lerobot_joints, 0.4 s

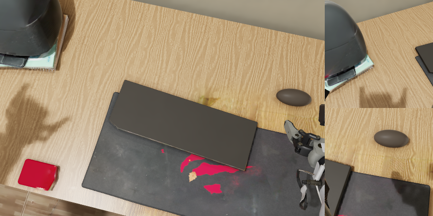R joints -88 -79 92 -127 -77 -4 63, 463 -235 180, 82 14 -55, 17 -98 2, 121. L joints 95 -72 -148 -118 14 -50 -70, 357 450 315, 90 -36 -24, -37 -93 0, 121. Camera 223 44 873, 27 7 -96, 23 -97 0
{"right_j1.pos": -87.9, "right_j2.pos": -79.2, "right_j3.pos": 92.0, "right_j4.pos": -127.3, "right_j5.pos": -77.1, "right_j6.pos": -4.2, "right_j7.pos": 63.5, "right_grip.pos": 100, "left_j1.pos": 94.9, "left_j2.pos": -72.4, "left_j3.pos": -148.3, "left_j4.pos": -117.5, "left_j5.pos": 14.5, "left_j6.pos": -49.7, "left_j7.pos": -70.2, "left_grip.pos": 100}

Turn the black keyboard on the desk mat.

{"right_j1.pos": -87.7, "right_j2.pos": -81.6, "right_j3.pos": 92.9, "right_j4.pos": -127.1, "right_j5.pos": -74.8, "right_j6.pos": -1.8, "right_j7.pos": 64.9, "right_grip.pos": 54, "left_j1.pos": 96.6, "left_j2.pos": -70.4, "left_j3.pos": -143.5, "left_j4.pos": -119.6, "left_j5.pos": 14.6, "left_j6.pos": -39.3, "left_j7.pos": -69.8, "left_grip.pos": 55}
